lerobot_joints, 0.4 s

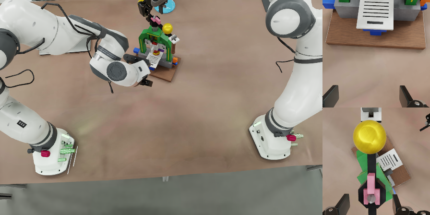R joints 24 33 38 -70 -20 96 -157, 456 4 340, 0 -1 -100, -57 82 -1, 67. L joints -34 8 -24 -145 75 160 -106, 266 94 103, 42 -18 -89, -38 -92 0, 87. Camera -315 14 1057, 41 -2 -91, -6 -100 -1
{"right_j1.pos": 23.9, "right_j2.pos": 32.6, "right_j3.pos": 37.7, "right_j4.pos": -70.0, "right_j5.pos": -19.9, "right_j6.pos": 95.8, "right_j7.pos": -157.0, "right_grip.pos": 76, "left_j1.pos": -34.1, "left_j2.pos": 8.3, "left_j3.pos": -24.3, "left_j4.pos": -144.6, "left_j5.pos": 75.4, "left_j6.pos": 160.2, "left_j7.pos": -105.6, "left_grip.pos": 99}

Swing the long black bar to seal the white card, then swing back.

{"right_j1.pos": 18.8, "right_j2.pos": 34.1, "right_j3.pos": 43.9, "right_j4.pos": -74.9, "right_j5.pos": -23.5, "right_j6.pos": 99.7, "right_j7.pos": -154.6, "right_grip.pos": 75, "left_j1.pos": -34.1, "left_j2.pos": 8.3, "left_j3.pos": -24.3, "left_j4.pos": -144.6, "left_j5.pos": 75.4, "left_j6.pos": 160.2, "left_j7.pos": -105.6, "left_grip.pos": 99}
